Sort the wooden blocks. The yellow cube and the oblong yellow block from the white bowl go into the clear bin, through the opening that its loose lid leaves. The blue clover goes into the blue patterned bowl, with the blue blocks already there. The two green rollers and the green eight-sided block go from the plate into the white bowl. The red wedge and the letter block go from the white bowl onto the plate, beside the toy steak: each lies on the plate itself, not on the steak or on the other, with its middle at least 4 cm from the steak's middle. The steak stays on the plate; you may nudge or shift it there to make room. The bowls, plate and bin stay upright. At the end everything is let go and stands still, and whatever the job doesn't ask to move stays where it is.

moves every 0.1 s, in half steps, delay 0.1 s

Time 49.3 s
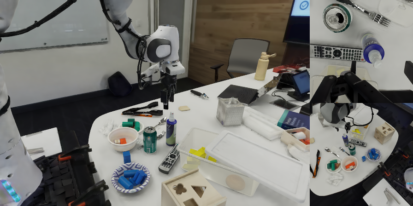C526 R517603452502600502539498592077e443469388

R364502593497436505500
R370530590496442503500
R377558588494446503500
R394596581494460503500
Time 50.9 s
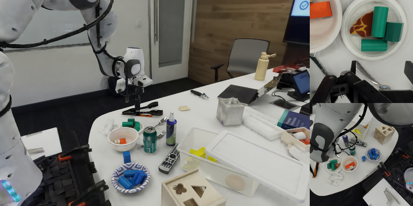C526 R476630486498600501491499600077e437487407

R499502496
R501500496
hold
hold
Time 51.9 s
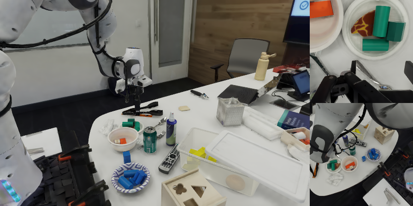C526 R477630486499600500490500600077e436488408

R498586511
R501604516
R503598518
R505584519
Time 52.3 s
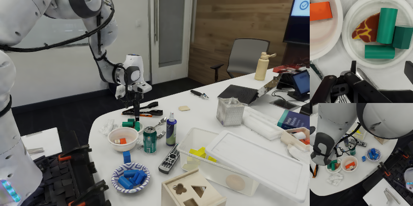C526 R475640485499600498490502599077e437494411

R507564519
R507546519
R507532517
R507526515
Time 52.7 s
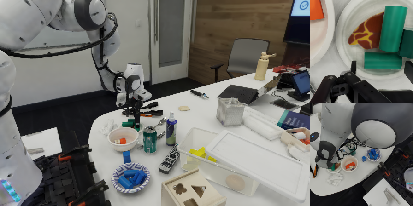C526 R475650486499600498490502599077e438502414

R504518510
R501512506
R501508504
R501504506
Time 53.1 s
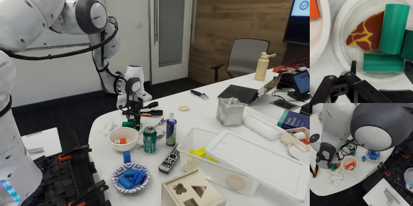C526 R476652486499600498489502599077e438504414

R501504506
R501502506
R501502506
R501504504
hold
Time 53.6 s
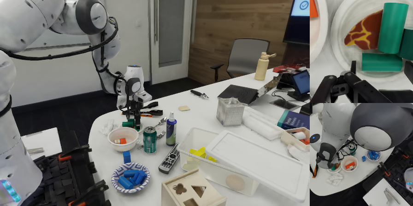C526 R476652487499600499489501599077e438504414

hold
hold
hold
R500498498
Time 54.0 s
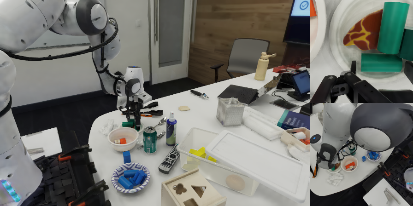C526 R476653487500600500489500599077e438505414

R500496498
R500498498
R498498498500500500460
R500498498500500500460
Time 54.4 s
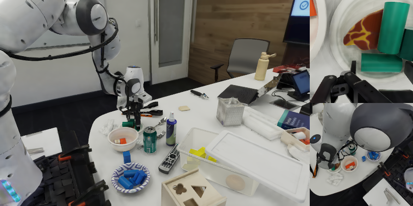C526 R476653487500600500488500599076e438505414

R500498498500500500460
R500496498500500502460
R498498498500500502460
R497498496500500500460
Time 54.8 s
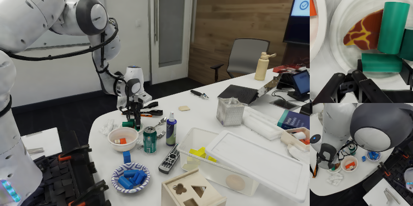C526 R476653487500600500488500599060e438505414

R499498496500500500460
R499498496
R497498496
R497498496
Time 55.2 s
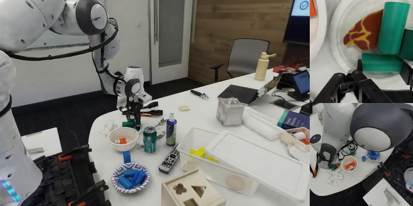C526 R476653487500600500488500599060e438505414

R500498498
R497482496
R497466494
R497436496
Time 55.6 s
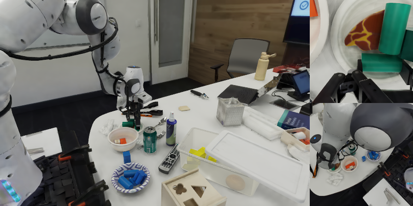C526 R476653487500600500488500599060e438504414

R498408498
R495370483498492500490
R490344463496484501490
R477360417496468501490
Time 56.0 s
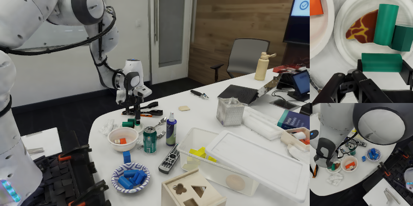C526 R476644487500600502487498599060e437497412

R468388374496456501490
R460442341496452501490
R458486331498450500490
R463518358498464500490
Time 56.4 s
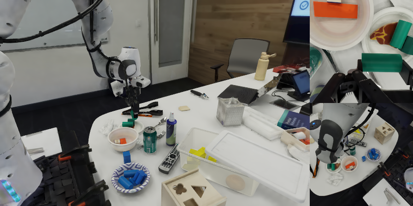C526 R473627472500600500468500595060e435478403

R469536392500476500490
R479534439502486498490
R487530472504492497490
R497516496504494497490
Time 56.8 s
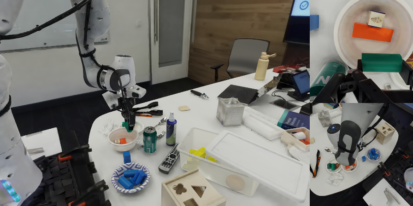C526 R468633453499600499458501591060e436474398

R506508511
R509504517
R512504520
R511504518
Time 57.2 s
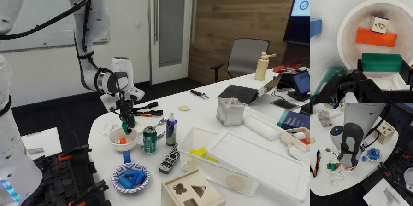C526 R466634451499600499457500590060e436474398

R511504518
R509504519
R509506517
R504506513
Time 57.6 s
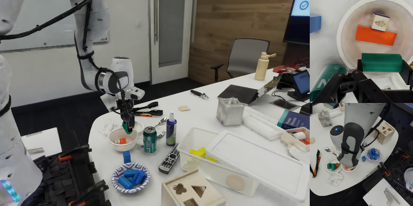C526 R467634452500600500455500589060e437474398

R501506508
R499506504
hold
hold
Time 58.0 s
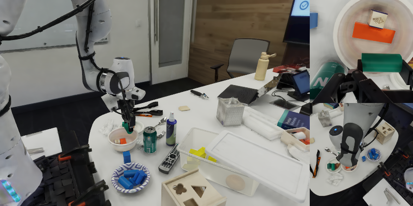C526 R468634454500600500455500589060e438475398

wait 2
R500496498
R500496498
R500496498
R500496498
R500496498
R500496498
R502518498498496500490
R502538500498494500490
R504556499498494500490
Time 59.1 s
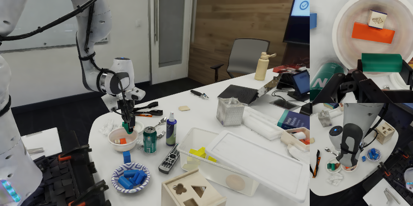C526 R468635454500600500455500589060e438476399

R507572503500494500490
R507570505
R509566506
R511554506
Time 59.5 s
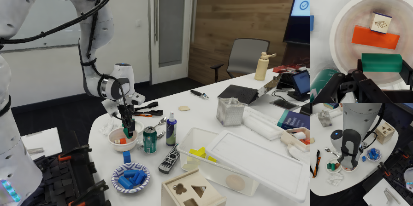C526 R467641453499600499455500589060e439480401

R511544506
R511534506
R511528504
R510520500
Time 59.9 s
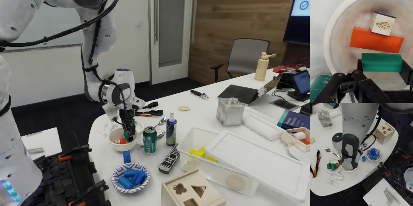C526 R467647453499600499455500589060e441485404

R508516499
R508512497
R508510499
R508510499
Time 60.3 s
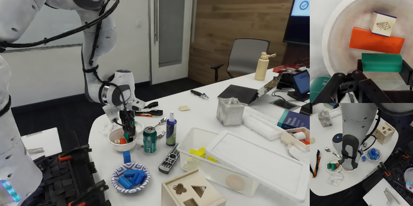C526 R467648454499600499455500589060e441486404

R508510499
R508510499
R508510497
R504508497
R502504500
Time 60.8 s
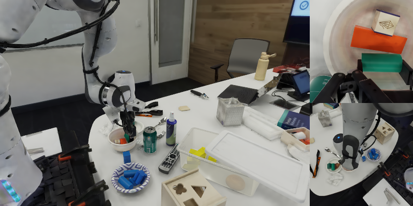C526 R468649453500600500453500588060e442487405

hold
hold
hold
hold
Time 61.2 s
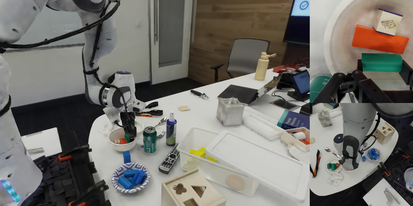C526 R468650453500600500453500588060e442487405

hold
hold
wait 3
R500500500498500500514
R498500500498500500511
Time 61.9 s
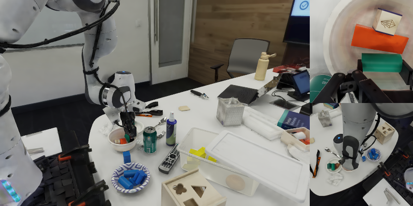C526 R468650453500600500452500588060e441487405

R498500500498500500511
R498500498498502502506
hold
hold
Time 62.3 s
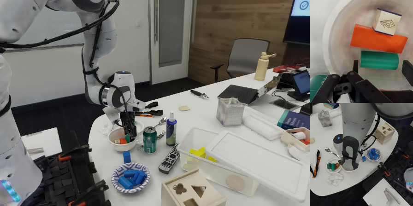C526 R468650453500600500452500588071e441487405

hold
hold
hold
hold
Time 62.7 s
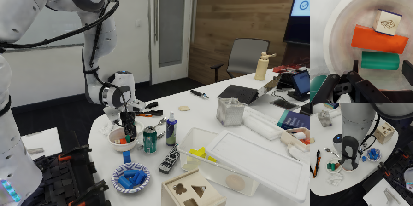C526 R468650453500600499453501588071e441487405

hold
R498484498
R495468497
R495434497
R493404495
R489392484500470500500
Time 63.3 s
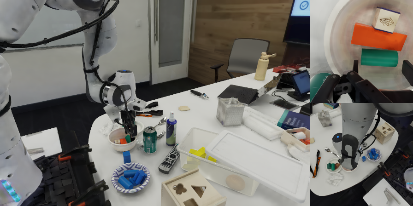C526 R469647454500600499453500588071e441485404

R483392473500442500500
R481414463500408500471
R483438458498388500471
R484458456498376500474
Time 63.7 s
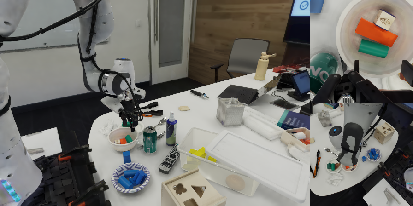C526 R468635454500600500430500572064e440476397

R486470458498372500484
R485474458500372500494
R483476460500374500500
R481476459500398498500
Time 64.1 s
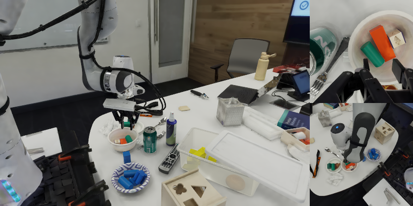C526 R466632449499600498402499518042e444472391

R480476457500420498500
R478478455500450498500
R476480454502470498500
R480480465502482498500
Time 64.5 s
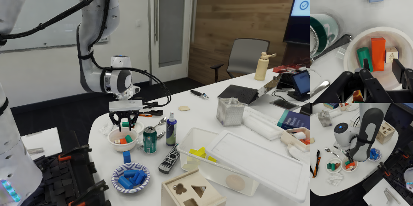C526 R465631444499600497402499481042e447471387

R486482478504488497500
R492482489506492497500
R495484495506492497500
R495486497506494497500
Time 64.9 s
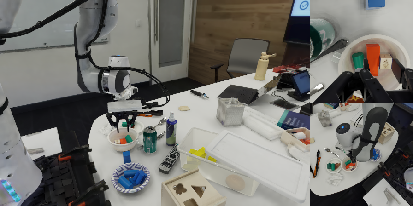C526 R463630441499600496402498478042e446469386

R495486497506494497500
R495488497504494497500
R497490496
R500494498
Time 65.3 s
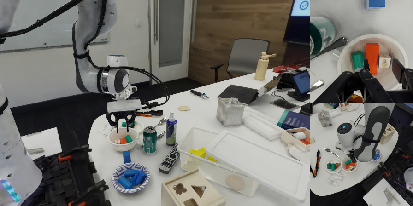C526 R463629440500600498403499475042e445468385

hold
hold
hold
R500504502
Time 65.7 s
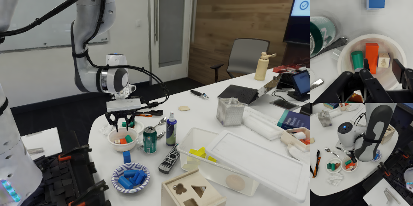C526 R462628440500600498403500474042e445468384

R500504502
R500504502
R500504502
R500504502
R500504502
R500504502
R505534503500500502500
R507564505499498504500
R507592507
R506610513499496504500
R505606515
R503594516
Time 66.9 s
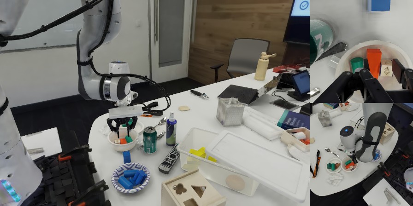C526 R463638439498600498404498474042e449474388

R503574516
R505558515
R504544513
R504534511
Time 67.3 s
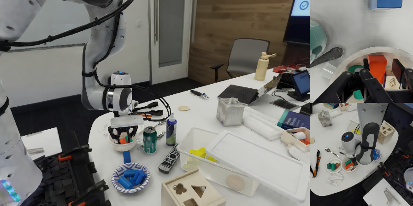C526 R463648439497600497404497473042e452483394

R501524508
R499518504
R499514504
R501510504
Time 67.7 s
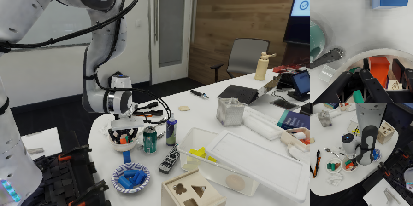C526 R463650439498600498404497473042e452485395

R501510504
R501508504
R501508506
R499508506
R499508506
R499508504
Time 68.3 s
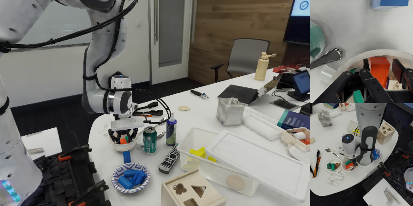C526 R463651440498600497404497473042e452485396

R500506502
hold
hold
hold
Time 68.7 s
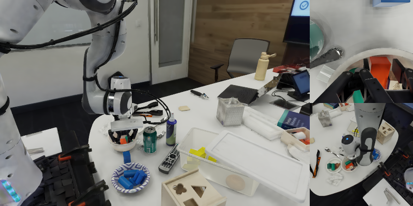C526 R463652440498600497404498473042e452486397

hold
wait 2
R500498500500500500460
R500498500500500500460
R500498500500500500460
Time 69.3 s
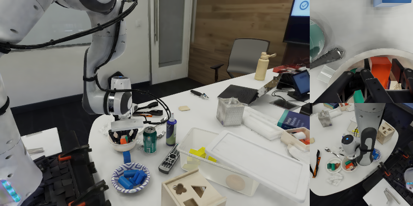C526 R463652440498600497404498473035e452486397

R500498500500500500470
R500498500500500500470
R500498500500500500470
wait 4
R497482496
R497468494
R497436494
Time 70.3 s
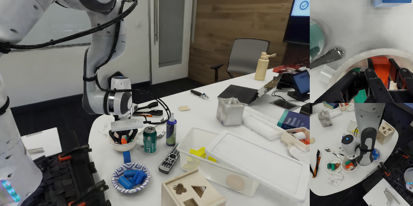C526 R463652440498600498404498473030e451486396

R497408494
R501368506498504500490
R509338515496506499490
R527356552489520494490
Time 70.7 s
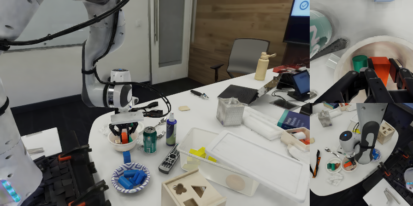C526 R464642444499600499404499474030e450479392

R539388583484532489490
R541444608481540487490
R539492631481542487490
R531534616487530494490
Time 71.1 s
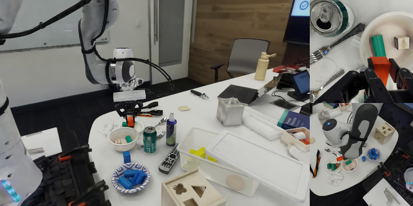C526 R472624455506600494401505488030e444471389

R527566597492520499490
R521578563494512503490
R519574537495508505490
R510554521495506505490
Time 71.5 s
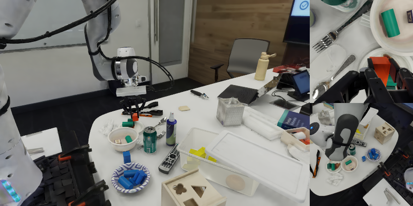C526 R476629469509599491400509496030e443479398

R502530514495504505490
R495514509494502503490
R493506505494502503490
R490504502494502503490
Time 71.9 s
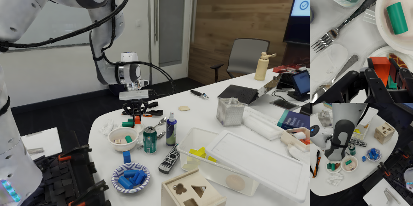C526 R478633471509599490400508497030e445484400

R490506500495502505490
R492508499
R496508499
R500506498
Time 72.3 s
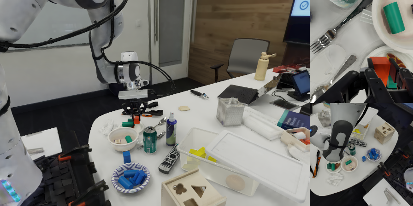C526 R476633471507599488400507499030e445485401

hold
hold
hold
hold
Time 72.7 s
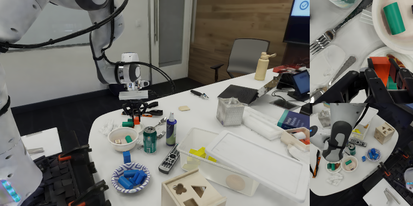C526 R476634471507599488400506498030e445486402

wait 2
R500520500502500500490
R502544502504502499490
R503560504
R506570509
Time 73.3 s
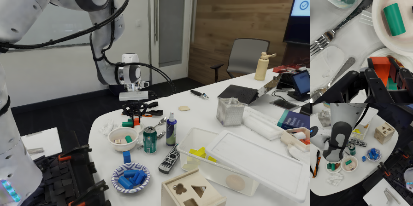C526 R476635471506599487400506498030e445486402

R504564511
R504552513
R505538515
R504528513
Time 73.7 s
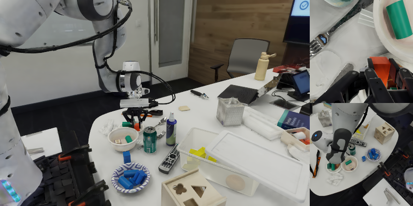C526 R476645470505599487400505498030e447493405

R504518511
R501512506
R501508506
R501506506
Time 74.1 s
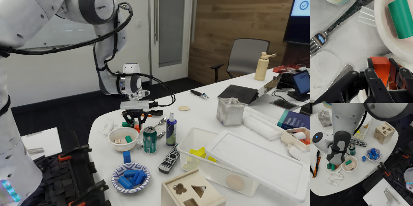C526 R476647470505599487400505498030e447495406

R501504506
R501504506
R501504506
R500504502
R498504500
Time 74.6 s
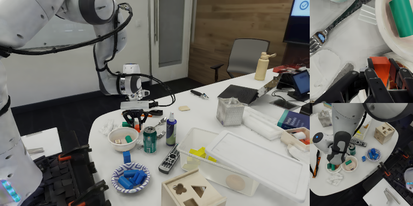C526 R477647471506599489400506498030e447495406

hold
hold
R499498496
R501498496
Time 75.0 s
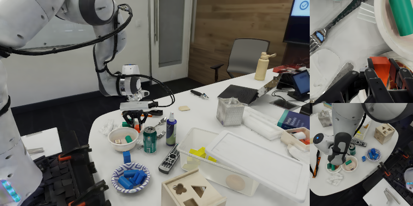C526 R476648472507599490400507499030e447495406

R501498496
R501498496
R501498496
R499496496
R499496496500500500514
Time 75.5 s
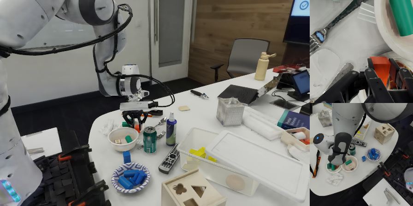C526 R476648472507599490400507499030e447495406

R499496496500500500511
R499496496500500500511
R500496498500500500505
R500494502
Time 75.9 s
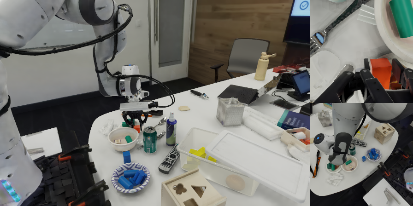C526 R477649471507599489400507499041e447495406

R500494502
R500494502
hold
hold
